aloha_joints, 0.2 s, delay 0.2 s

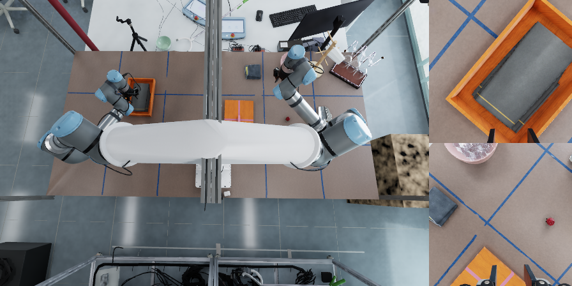R joints 70 -65 120 -125 131 78, 513 -421 342, 0 1 -100, -77 -64 0, 39. L joints -65 -92 -104 -99 -131 -73, 486 584 154, 0 0 -100, 62 -79 0, 45. Camera -175 -30 1576, 23 1 -97, 1 -100 -1
[-1.133, -1.600, -1.820, -1.722, -2.278, -1.279, 0.51, 1.214, -1.134, 2.094, -2.184, 2.278, 1.356, 0.45]

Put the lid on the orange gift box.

[-1.189, -1.649, -1.855, -1.598, -2.299, -0.791, 0.50, 1.214, -1.134, 2.094, -2.184, 2.278, 1.356, 0.45]
